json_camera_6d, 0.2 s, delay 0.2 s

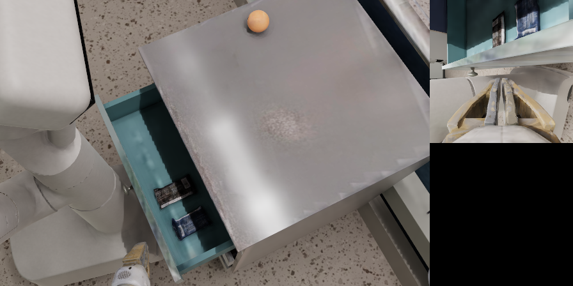R -187 269 1123, 9 -55 83, 27 82 51, 0. Camera 1003, 0 -35 -94
{"arm": {"position": [-0.187, 0.269, 1.123], "rotation": [0.958, -0.183, -0.221, 0.273, 0.818, 0.507], "gripper": 0.000}}

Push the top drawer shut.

{"arm": {"position": [-0.185, 0.271, 1.133], "rotation": [0.959, -0.164, -0.231, 0.265, 0.807, 0.527], "gripper": 0.000}}
